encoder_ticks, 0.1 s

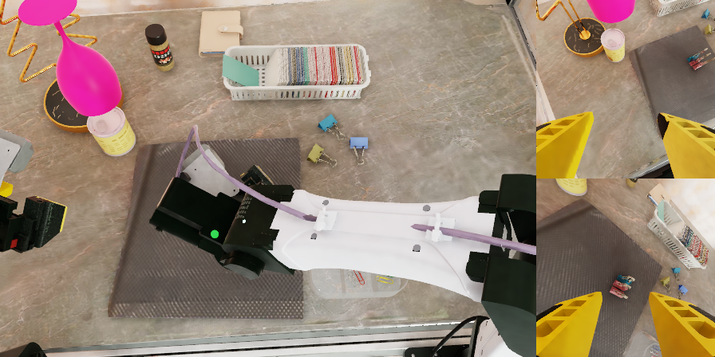R joints 66 104 71 -32 36 19, 255 27 104, 68 5 -73, 48 -78 39, 57. L joints 18 55 48 -54 22 34, 235 304 166, 52 -25 -82, -42 -91 1, 80. Camera -21 -11 703, 45 -1 -89, -5 -100 -1
2797,3234,2852,1680,2463,2259,57,2256,2677,2592,1428,2295,2437,80

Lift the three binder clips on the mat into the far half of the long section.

2713,3304,3024,1409,2237,1892,56,2256,2677,2592,1428,2295,2437,80
